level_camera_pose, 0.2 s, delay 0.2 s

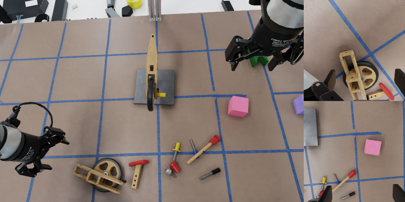R 227 451 287, 1 100 0, 100 -1 -6, 88. L -334 648 107, 26 97 1, 55 -16 82, 88. Camera 801, -5 91 41, 100 6 0
R557613322501600500600499494088 L417662277526597501555484582088

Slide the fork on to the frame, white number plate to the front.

L422679265532595504533485593088
